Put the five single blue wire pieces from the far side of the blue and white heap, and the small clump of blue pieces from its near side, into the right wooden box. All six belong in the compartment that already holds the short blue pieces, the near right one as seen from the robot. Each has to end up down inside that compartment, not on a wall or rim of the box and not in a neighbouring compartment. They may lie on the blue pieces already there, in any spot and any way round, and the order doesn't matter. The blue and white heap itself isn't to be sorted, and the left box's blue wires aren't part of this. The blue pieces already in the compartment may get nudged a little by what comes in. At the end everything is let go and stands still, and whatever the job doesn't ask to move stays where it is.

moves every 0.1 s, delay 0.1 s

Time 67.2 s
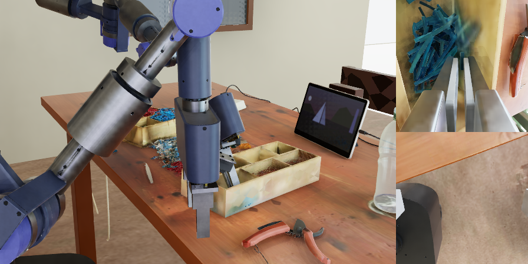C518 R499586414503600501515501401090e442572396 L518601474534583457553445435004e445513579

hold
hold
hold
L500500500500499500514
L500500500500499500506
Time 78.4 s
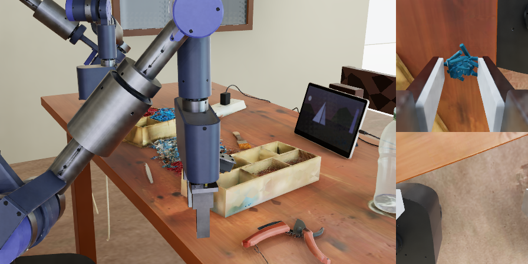C518 R499586414503600501515501401090e442572396 L440596557499600500408500460025e434550636

L508503472497501502500e514486486
L512503459496500502500e520479479
L517503450496500501500e524471473
L523502443495499501500e526464469
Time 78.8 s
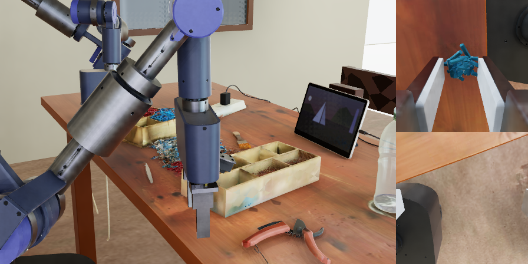C518 R499586414503600501515501401090e442572396 L444597544497600496408495461025e440543629

L530500438494498500500e526458466
L539497436493496499500e524453464
L547492436492494497500e521449463
L557485438491492494500e517447463
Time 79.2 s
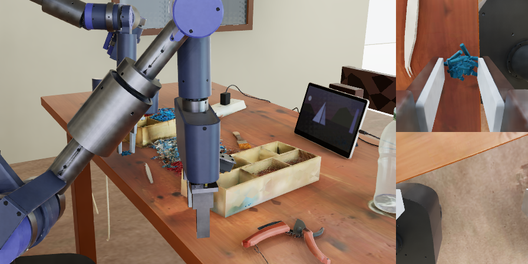C518 R499586414503600501515501401090e442572396 L458598518497599486410491456025e450526615

L565477440490491492500e513445464
L571469444489490490500e508446465
L574460449488490488500e503449468
L573453455488491488500e500454471
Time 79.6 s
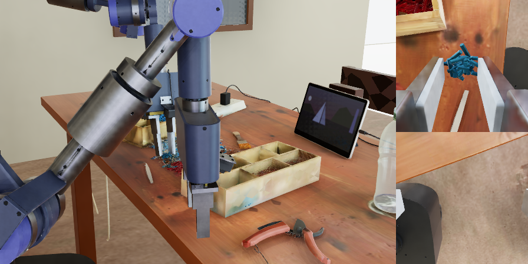C518 R499586414503600501515501401090e442572396 L486588493512595472416494446025e455505600

L567450462489493488500e497460474
L556452469490494489500e496467479
L541460478492496491500e496476485
L524475487496498494500e497486491
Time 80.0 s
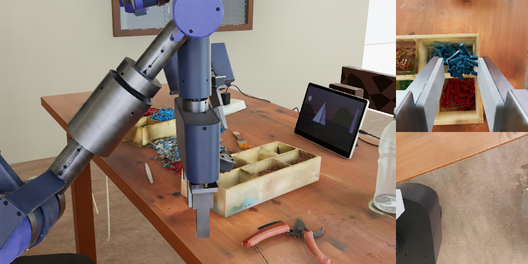C518 R499586414503600501515501401090e442572396 L512569479530586459422498438025e454490590

L509490495e498494496
L501498499
hold
hold
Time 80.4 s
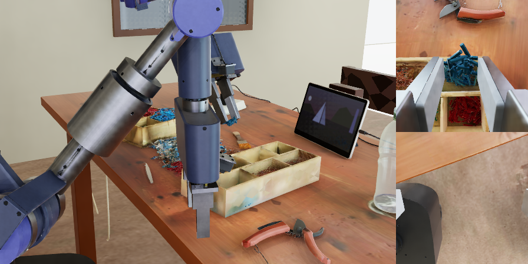C518 R499586414503600501515501401090e442572396 L516565476534584458423500437025e453488588

hold
L502508497e499510497
L506530492498500500500e495533490
L507559489e488557484
L503579494e480568480
L495581500501501501500e477563483
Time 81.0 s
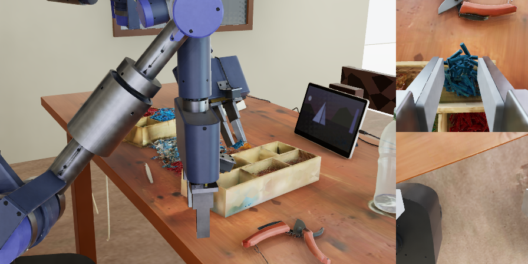C518 R499586414503600501515501401090e442572396 L519581474535583457423500437024e450501584

L493558503502500501500e482542488
L495525501e491517494
L498505499
hold
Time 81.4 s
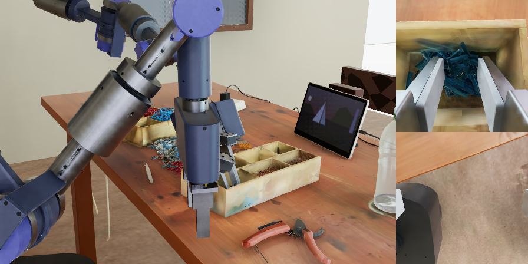C518 R499586414503600501515501401090e442572396 L517600474534584458423500437024e444517579

hold
hold
L500499500500500500514
L500500500500500500510
hold
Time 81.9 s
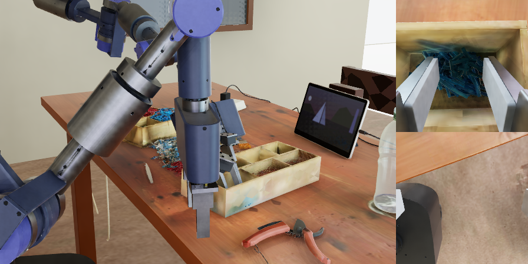C518 R499586414503600501515501401090e442572396 L517600474534584458423500437034e444517579

hold
hold
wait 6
L500492501e504496505
L499475502499501501500e511485513
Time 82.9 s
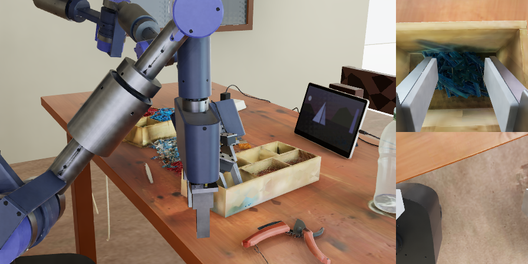C518 R499586414503600501515501401090e442572396 L517599474534584458422500437034e445514581

L498456504e518473521
L496447509e520466525
L495450511e518467525
L497466510e511477517
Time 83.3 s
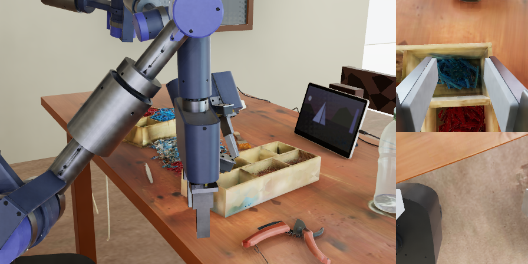C518 R499586414503600501515501401090e442572396 L515582475533584457421499438034e450506587

L499486505e504490507
L500497501
hold
hold
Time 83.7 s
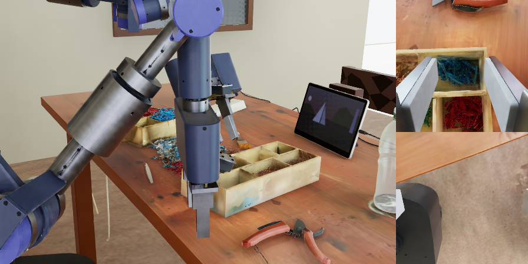C518 R499586414503600501515501401090e442572396 L514575477533584456421499438034e453501591

hold
hold
hold
hold
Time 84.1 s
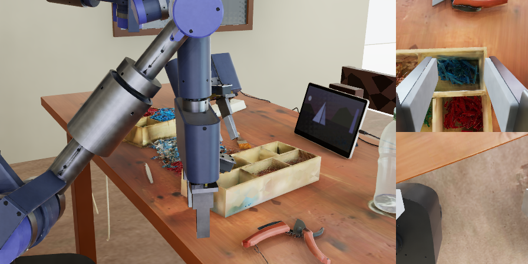C518 R499586414503600501515501401090e442572396 L514575477533584456421499438034e453501591

hold
hold
hold
hold
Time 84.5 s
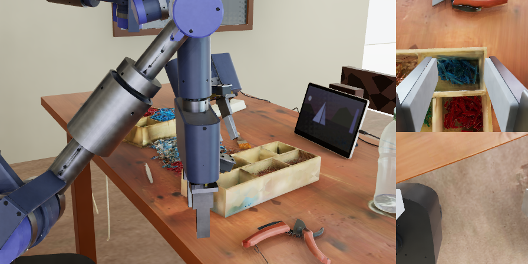C518 R499586414503600501515501401090e442572396 L514575477533584456421499438034e453501591

hold
hold
hold
hold
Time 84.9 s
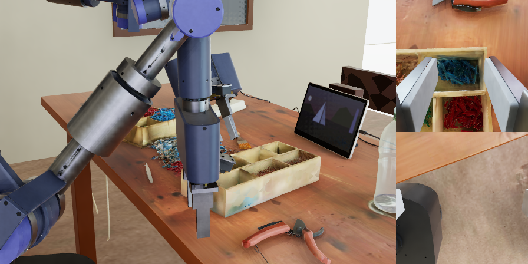C518 R499586414503600501515501401090e442572396 L514575477533584456421499438034e453501591

done
